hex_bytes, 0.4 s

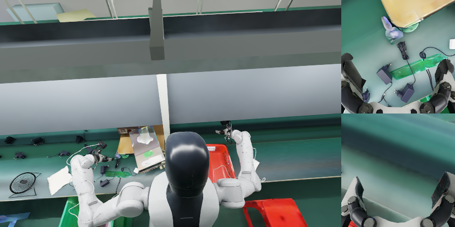R 445 1100 673, -36 60 72, 90 2 43, 120. L -546 1068 409, 23 83 51, 92 0 -40, 120. Camera 1258, -2 79 62, 100 3 0

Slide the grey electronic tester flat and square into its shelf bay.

8008008008008008000008F28C297B735889988000
